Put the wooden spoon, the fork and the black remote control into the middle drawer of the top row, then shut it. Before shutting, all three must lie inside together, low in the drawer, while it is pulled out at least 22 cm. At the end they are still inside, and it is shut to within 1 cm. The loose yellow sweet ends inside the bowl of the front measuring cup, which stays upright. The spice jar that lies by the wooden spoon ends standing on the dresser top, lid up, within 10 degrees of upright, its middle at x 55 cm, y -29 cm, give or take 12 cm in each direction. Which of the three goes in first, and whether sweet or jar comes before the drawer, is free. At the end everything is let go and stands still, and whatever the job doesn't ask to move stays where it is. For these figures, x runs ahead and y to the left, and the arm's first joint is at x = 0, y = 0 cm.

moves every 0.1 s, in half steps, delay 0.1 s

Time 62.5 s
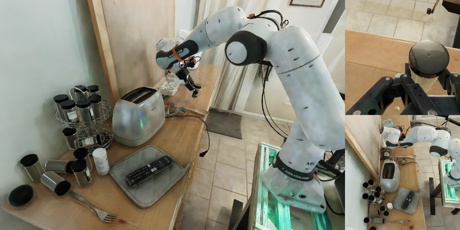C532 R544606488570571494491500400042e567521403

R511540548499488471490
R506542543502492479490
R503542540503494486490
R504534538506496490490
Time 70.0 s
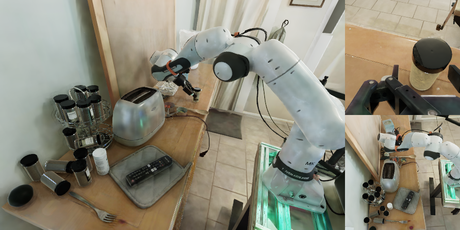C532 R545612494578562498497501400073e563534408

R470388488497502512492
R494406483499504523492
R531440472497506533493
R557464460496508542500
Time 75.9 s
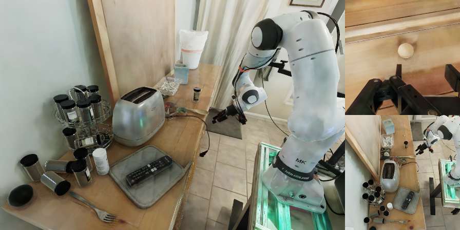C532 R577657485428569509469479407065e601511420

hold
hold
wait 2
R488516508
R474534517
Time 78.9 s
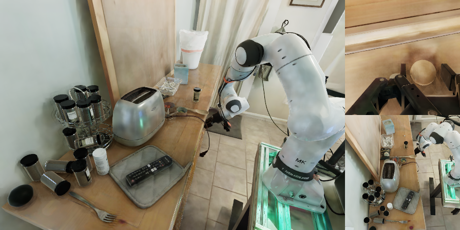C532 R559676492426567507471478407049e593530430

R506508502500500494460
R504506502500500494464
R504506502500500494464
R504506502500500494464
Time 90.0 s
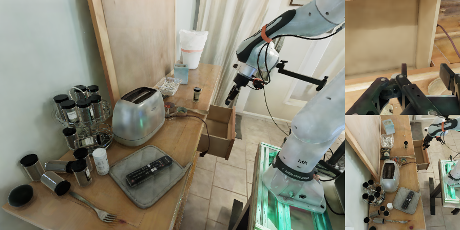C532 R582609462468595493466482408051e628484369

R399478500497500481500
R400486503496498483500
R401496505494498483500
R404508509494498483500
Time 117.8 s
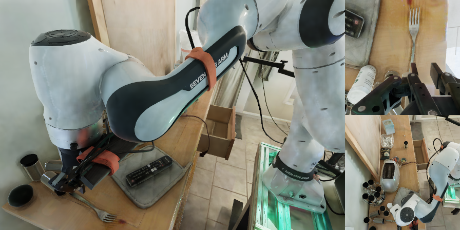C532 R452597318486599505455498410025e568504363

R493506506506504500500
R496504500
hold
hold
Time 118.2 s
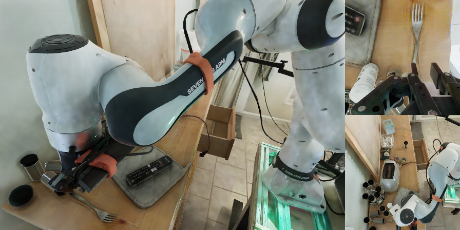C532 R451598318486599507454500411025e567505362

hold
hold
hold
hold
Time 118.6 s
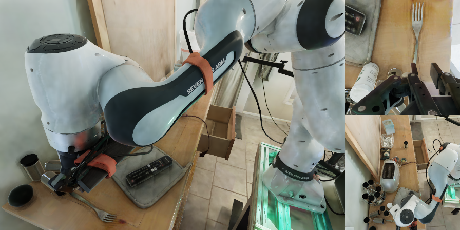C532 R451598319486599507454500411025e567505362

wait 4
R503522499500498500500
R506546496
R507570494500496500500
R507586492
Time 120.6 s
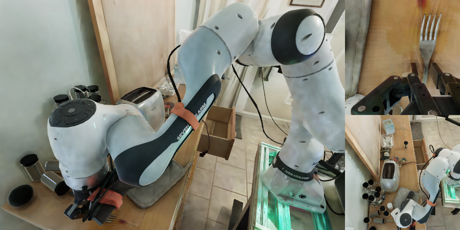C532 R452624318488599508456502410025e559514362

R503500497496500505475
R503500497496500505475
R503500497498500506477
R505500498498500504486
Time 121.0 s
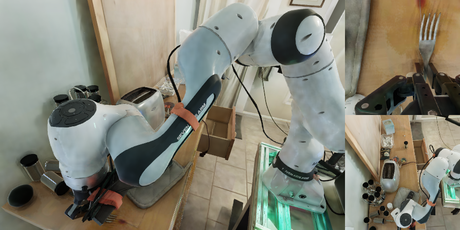C532 R451624318488599508456502410007e559514362

R505500498498498504493
R505500498497498503494
R505500498497498503494
R505500498
R505500498
R505500498
R505500498
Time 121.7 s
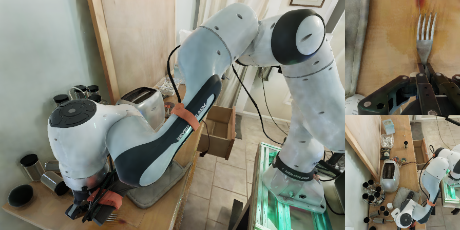C532 R451624318487599508456501410007e559514362

R508484501
R509466504
R509442504
R509420504
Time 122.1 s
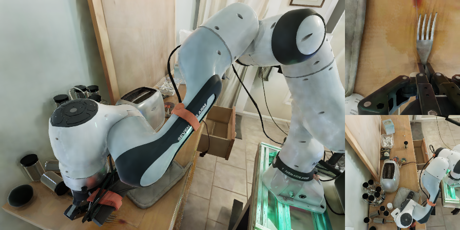C532 R450622317486599507456500410007e560512362

R514392503
R518372503
R521368502
R519372501
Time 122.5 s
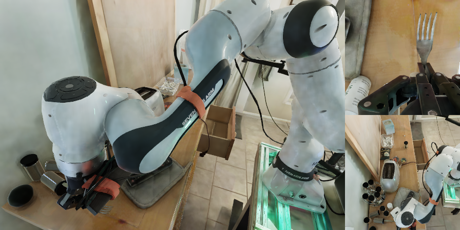C532 R450608318484598508455500410007e564508361

R517412500499498493494
R517448500499498493494
R516478498497498492494
R514492497497498492494
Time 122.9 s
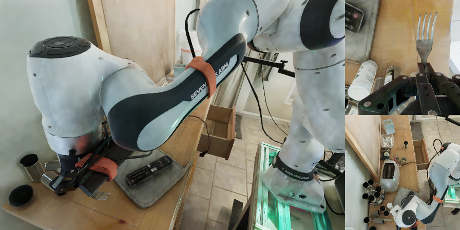C532 R450597318483598509455500411007e568504361

R514494497497498492494
R514494497497498492494
R514494497497498492494
R512494496497498492494
R510492496496496494494
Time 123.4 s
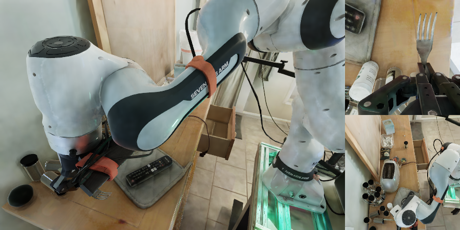C532 R451598318485598509455501411007e568504361

R505492498
R503492499
R503492499
R503492497
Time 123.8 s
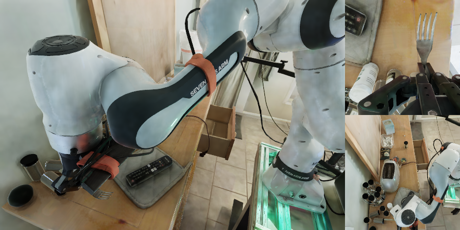C532 R452598318486599508456501410007e568504361

R503492497
R503492497
R501492498
R500494500
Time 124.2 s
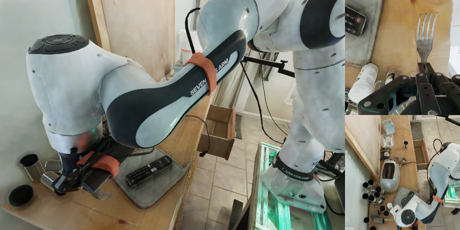C532 R452597318486599507457500410007e568504361

R499496502
hold
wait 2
R516496515500510500494
R531494530498518499494
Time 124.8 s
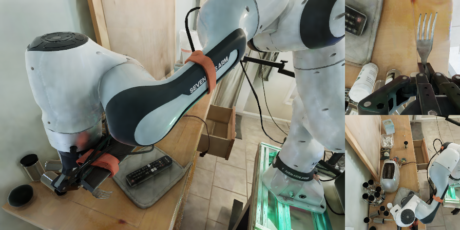C532 R452597318486599507456500410007e568504362

R551492551498530499494
R570492567500538500494
R581490576500542500494
R587490578502544501494
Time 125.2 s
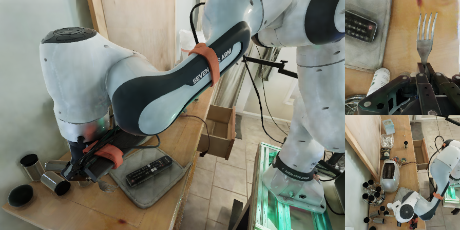C532 R457596324490599506446500416007e572501363

R587490578501546503494
R585490578500546504494
R583492577500546506494
R582492579501546507494
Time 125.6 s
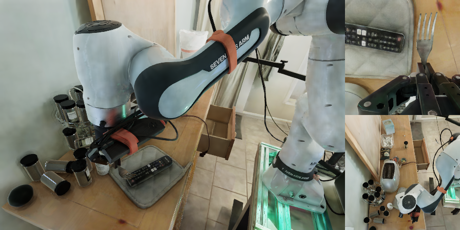C532 R469594335494600507429501430007e583494364

R582492581501546507494
R580492580501546507494
R576492578501544507494
R576492578501542507494
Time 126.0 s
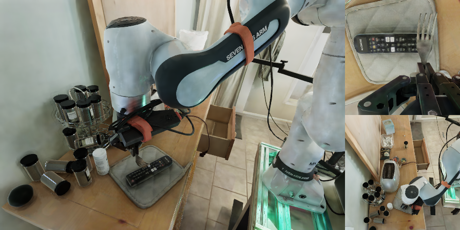C532 R480593346497600508416502445007e594489363

R576494578500542506494
R574494578500540506494
R574494578501538507494
R574496579501536507494
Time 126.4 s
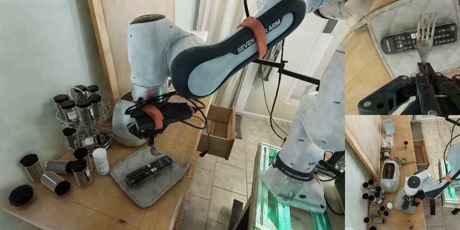C532 R491592357500600507408503461007e604486361

R572496577501536509494
R572496577501534509494
R572496579503532510494
R572498579503532508494
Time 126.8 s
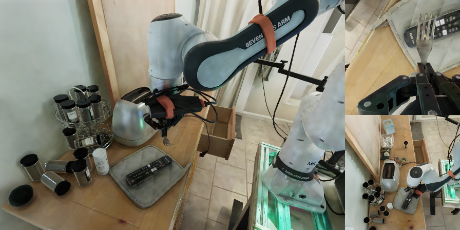C532 R500592366501600506404503473007e612484358

R570498578503530508494
R571500576501528507494
R571500576501526507494
R570500578501522507494
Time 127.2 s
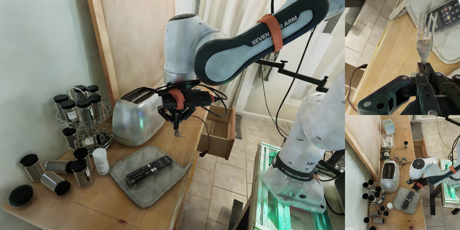C532 R510592377503600506401503485007e620484355

R570502578501520507494
R570502578501518507494
R570502578501516507494
R570504578501514509494
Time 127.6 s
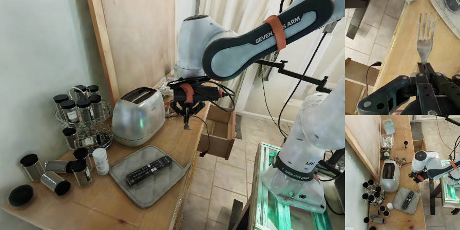C532 R520592388503600505400504496007e626484353

R568504577501512509494
R568504577501512509494
R566506576503510508494
R564506576503510508494
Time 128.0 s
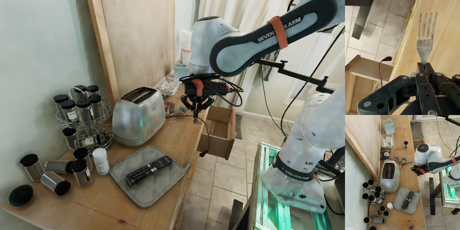C532 R531593398503600504400503502007e632485350

R564506578503510508494
R565506580503510508494
R566506583504510506494
R568506583504510506494
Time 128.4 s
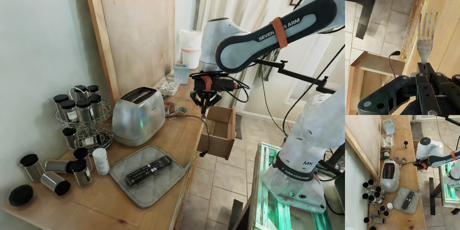C532 R542594410503600502400502508007e635485348

R567508585507510505494
R567508585507508505494
R568508588507508503494
R570508589507508503494
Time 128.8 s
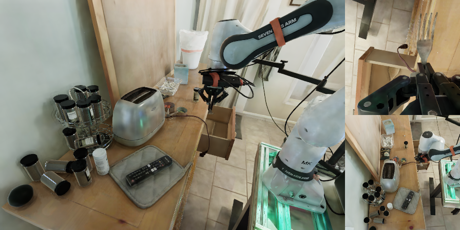C532 R551595420501600500401501513007e636486347

R570508589508508501494
R572508589508508501494
R572510589508508501494
R570512589508508501494
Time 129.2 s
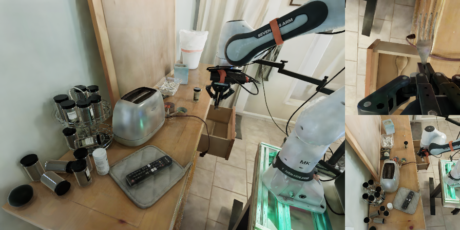C532 R560595429501600500402501518007e636486347

R569518591507508499494
R567524590507508499494
R566530592505508498494
R563542590505508498494
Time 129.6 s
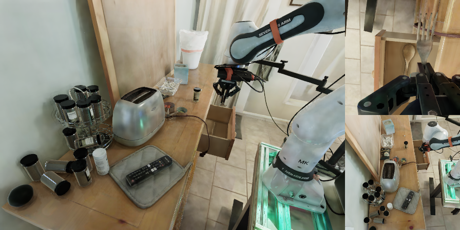C532 R571597441499600500403499523007e634485349

R561550589505508498494
R558554590505508498494
R552568584504506495494
R548578578504504495494
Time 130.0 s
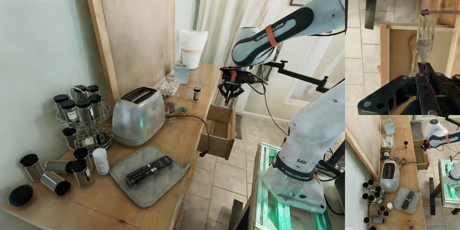C532 R580603450498600500404498528007e631484355

R544584574504504495494
R535594564504502495494
R529600555504502495494
R524604548
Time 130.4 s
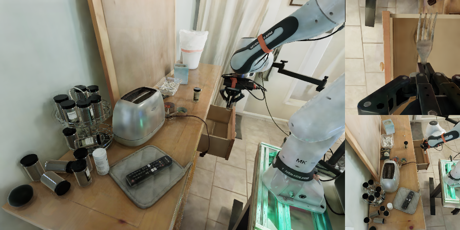C532 R584613456498600500405498530007e626483364

R517608539
R511610531504500500494
R507612525
R503612520
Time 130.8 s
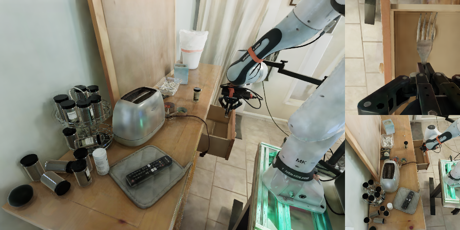C532 R586629459499600500405499531007e618485378

R501614518
R498612516
R488612519
R478612521504498502494
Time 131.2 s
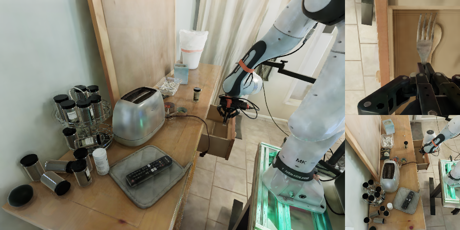C532 R587642459499600500405499531007e612488389

R474610526
R475606529
R477602530
R478598528506500500494
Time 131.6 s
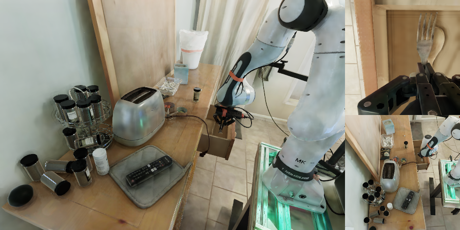C532 R584657460498600500405498531007e604496402

R479596526506500502494
R482590523
R487584521
R492564520
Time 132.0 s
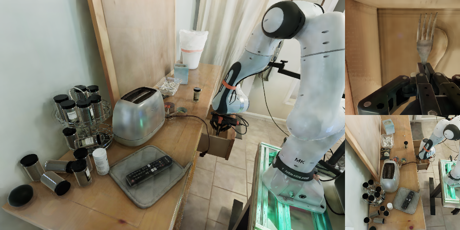C532 R581669461498600500405498531007e600504412

R492554519
R492546519
R491540516
R494536515
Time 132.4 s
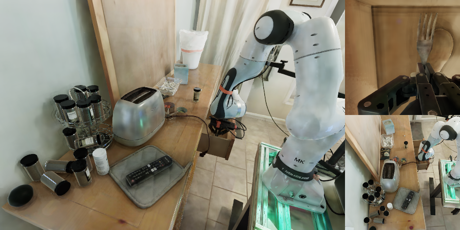C532 R581674462498600500405498531007e598509417

R495534513
R495532513
R495532513
R495532513
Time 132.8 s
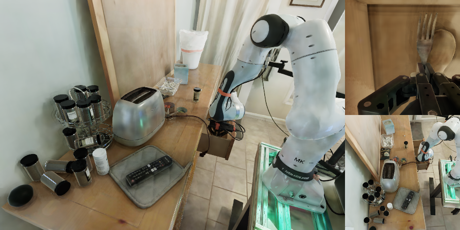C532 R580678462498600500405498531007e597512420

R497526512
R497520512
R498514510
R498510510
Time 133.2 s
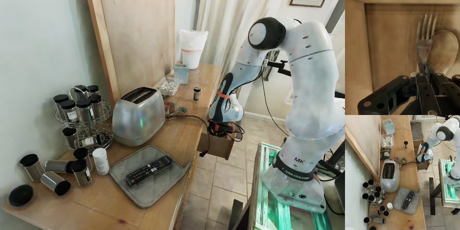C532 R580680462498600500405498531007e597514421

R498510510
R498508510
R498508510
R498508510
R498508510
R499510508
R500510506
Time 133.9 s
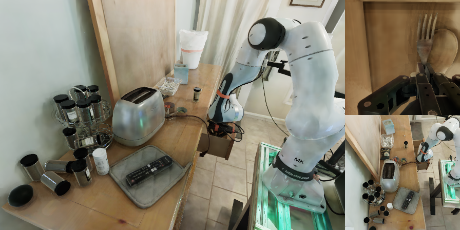C532 R580681463498600501405497531007e597515422

R500508504
R498506504
R498504504
R499504502
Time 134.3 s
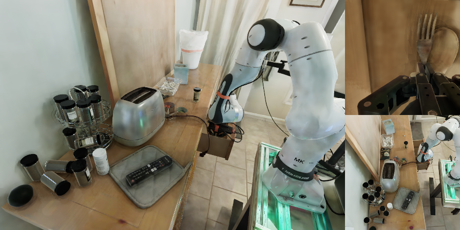C532 R580681463497600502405497531007e597516422

R499504502
hold
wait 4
R500502500500500500522
R500502500500500500522
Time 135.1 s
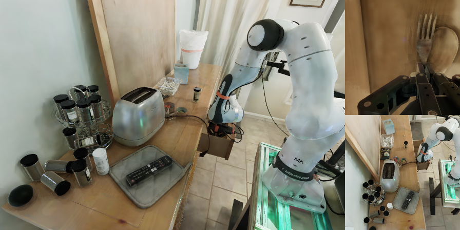C532 R580681464497600502405497531007e597516422

R500502500500500500521
R500500500500500500512
hold
hold
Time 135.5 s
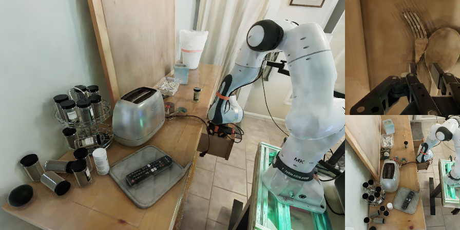C532 R580682463497600502405497531028e597516422

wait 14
R500472500
R500446500
R503400497
R510362487
R524334477495500496500
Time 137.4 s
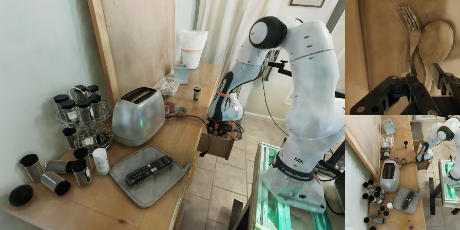C532 R579674466496600504405495531028e598510417

R537318467494500493500
R532362463493500495500
R534366458493500495500
R537366457491502494500
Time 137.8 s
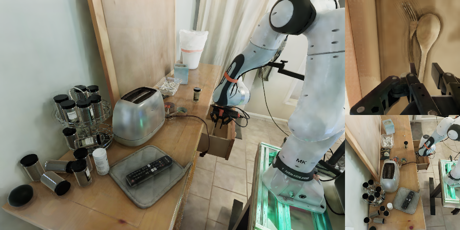C532 R582654466497600503405496531028e603496402

R537352463492506493500
R528334468493510495500
R513324468497514497500
R501322466499518497500
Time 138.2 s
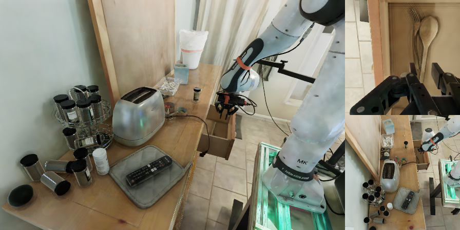C532 R585631464499600500405499533028e615487383

R480332458500520496540
R465342453500522496540
R447372450500520494540
R437400453500520494531
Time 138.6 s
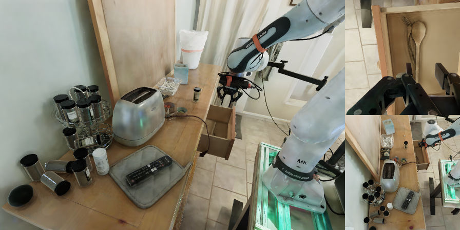C532 R579607459497600500409497540047e626483366

R431438453499518491523
R428464454499518491515
R425478457497516492506
R423488456496516494500
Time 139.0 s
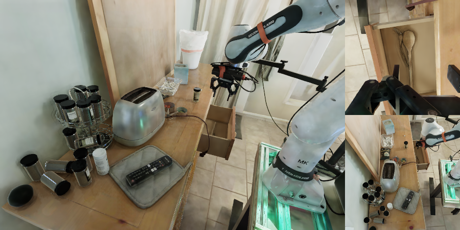C532 R568599452498600501411498545071e628483359

R421492455496516494500
R419496454495516496500
R419498450495516496500
R418502447495516496500
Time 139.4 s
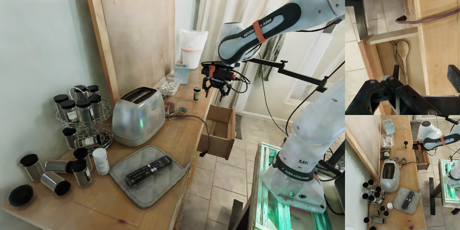C532 R556597445498600502413497549071e626483358

R418504447496516494500
R419506445496516494500
R419506444495518496500
R420506442495518496500
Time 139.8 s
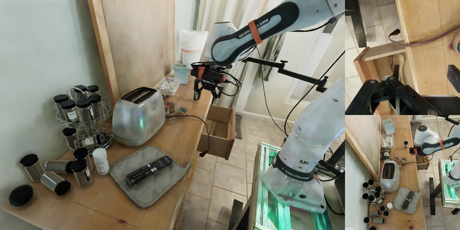C532 R544597436498600502416497553071e624483358

R423506439495518496500
R423506434495516496500
R426508433495516496500
R427508430495516496500
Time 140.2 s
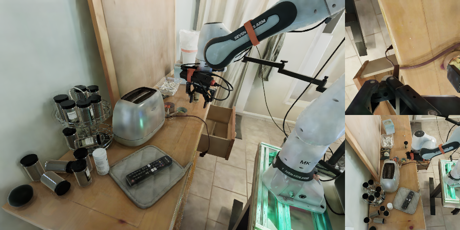C532 R534598426498600502418497558071e622483358

R430508428495516496500
R430508428495516496500
R431508425495518496500
R434510424495518496500
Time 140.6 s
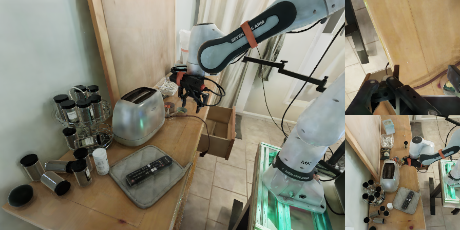C532 R524598415498600501421498562071e619483358

R435510422495518496500
R438510419495516496500
R439510417495516496500
R439510415497516497500
